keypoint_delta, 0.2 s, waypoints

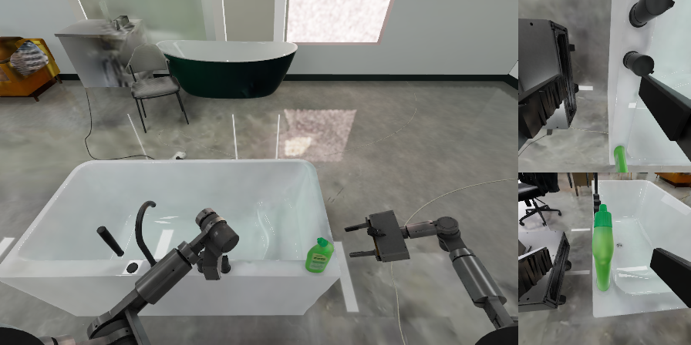R 331 807 461, -88 47 8, 9 0 100, 96. L -148 858 393, -1 100 0, -2 0 100, 67. Base. Camera 1041, 0 70 71, 100 0 0

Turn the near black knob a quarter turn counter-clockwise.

R500500501500500498498501499 L498487484504501495498500504 B500500500
